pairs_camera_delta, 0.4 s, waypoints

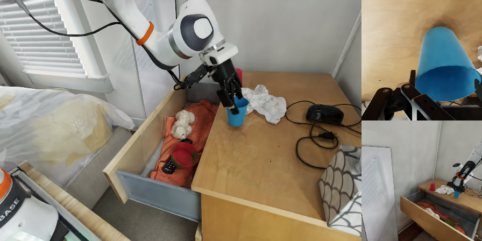R 196 -46 610, 49 81 32, 47 -56 68, 74. Camera 423, -9 -80 -59

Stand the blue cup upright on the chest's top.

position x=+0 y=+6 z=+5 rotation rx=+0.0 ry=+0.0 rz=-0.1 grip=-40
